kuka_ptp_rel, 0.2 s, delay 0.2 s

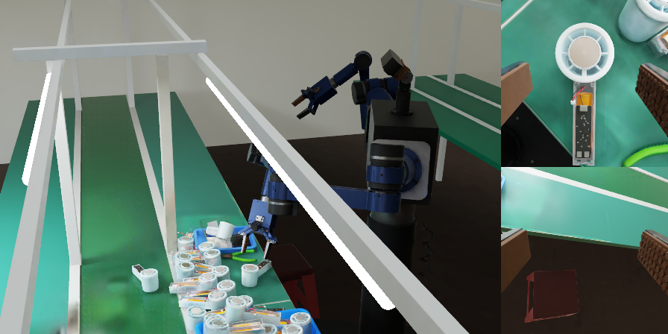R joints 86 -86 -153 76 120 -33, 324 -502 408, 77 2 -63, 31 -88 35, 75. L joints -1 97 -54 101 -95 36, 402 119 93, 17 42 -89, 93 -37 0, 74. Torso joints 81. Base. Camera 151 1874 1104, 14 -92 -37, -99 -15 0

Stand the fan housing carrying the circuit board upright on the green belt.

L: PTP_REL {A1 2.19, A2 -0.40, A3 -0.13, A4 1.91, A5 1.17, A6 0.00}
L: GRIP(75.4)
